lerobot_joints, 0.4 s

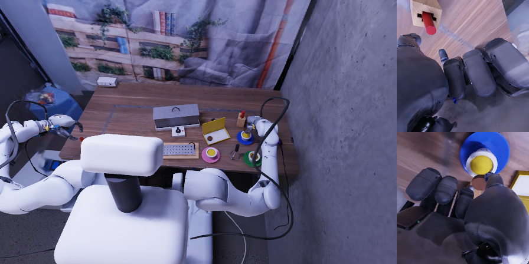R joints -55 -48 9 -92 -40 11 45, 566 -436 91, 2 5 -100, -96 28 0, 32, tips -51 -144 240, -47 -184 240, -19 -135 144, 4 -133 147, 21 -137 140. L joints 90 65 -42 -77 27 -58 -23, 378 535 169, 4 9 -100, 100 -8 3, 39, tips -83 142 217, -83 191 217, -35 142 114, -14 141 109, 7 145 107. Camera -238 -211 1100, 60 6 -80, 10 -100 0
{"right_j1.pos": -54.8, "right_j2.pos": -47.7, "right_j3.pos": 8.5, "right_j4.pos": -92.3, "right_j5.pos": -40.1, "right_j6.pos": 11.5, "right_j7.pos": 45.2, "right_grip.pos": 33, "right_thumb_x.pos": -50.6, "right_thumb_y.pos": -143.6, "right_thumb_z.pos": 239.7, "right_index_x.pos": -47.2, "right_index_y.pos": -184.2, "right_index_z.pos": 239.6, "right_middle_x.pos": -18.8, "right_middle_y.pos": -135.2, "right_middle_z.pos": 143.7, "right_ring_x.pos": 4.3, "right_ring_y.pos": -133.0, "right_ring_z.pos": 146.5, "right_little_x.pos": 21.1, "right_little_y.pos": -137.0, "right_little_z.pos": 139.8, "left_j1.pos": 90.4, "left_j2.pos": 64.5, "left_j3.pos": -42.2, "left_j4.pos": -76.5, "left_j5.pos": 27.4, "left_j6.pos": -58.2, "left_j7.pos": -22.9, "left_grip.pos": 41, "left_thumb_x.pos": -83.2, "left_thumb_y.pos": 142.3, "left_thumb_z.pos": 217.2, "left_index_x.pos": -82.8, "left_index_y.pos": 190.6, "left_index_z.pos": 217.4, "left_middle_x.pos": -35.0, "left_middle_y.pos": 141.5, "left_middle_z.pos": 113.6, "left_ring_x.pos": -13.7, "left_ring_y.pos": 141.5, "left_ring_z.pos": 109.4, "left_little_x.pos": 7.2, "left_little_y.pos": 145.1, "left_little_z.pos": 107.0}

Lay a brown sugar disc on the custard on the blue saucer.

{"right_j1.pos": -55.2, "right_j2.pos": -47.3, "right_j3.pos": 7.4, "right_j4.pos": -88.7, "right_j5.pos": -41.3, "right_j6.pos": 13.3, "right_j7.pos": 41.7, "right_grip.pos": 0, "right_thumb_x.pos": -50.7, "right_thumb_y.pos": -143.5, "right_thumb_z.pos": 239.7, "right_index_x.pos": -47.2, "right_index_y.pos": -184.2, "right_index_z.pos": 239.6, "right_middle_x.pos": -18.8, "right_middle_y.pos": -135.2, "right_middle_z.pos": 143.6, "right_ring_x.pos": 4.3, "right_ring_y.pos": -133.0, "right_ring_z.pos": 146.5, "right_little_x.pos": 21.1, "right_little_y.pos": -137.0, "right_little_z.pos": 139.8, "left_j1.pos": 90.4, "left_j2.pos": 64.5, "left_j3.pos": -42.2, "left_j4.pos": -76.5, "left_j5.pos": 27.4, "left_j6.pos": -58.2, "left_j7.pos": -22.9, "left_grip.pos": 43, "left_thumb_x.pos": -83.1, "left_thumb_y.pos": 142.7, "left_thumb_z.pos": 217.2, "left_index_x.pos": -82.5, "left_index_y.pos": 190.1, "left_index_z.pos": 217.4, "left_middle_x.pos": -35.1, "left_middle_y.pos": 141.6, "left_middle_z.pos": 113.5, "left_ring_x.pos": -13.7, "left_ring_y.pos": 141.5, "left_ring_z.pos": 109.5, "left_little_x.pos": 7.2, "left_little_y.pos": 145.1, "left_little_z.pos": 107.0}
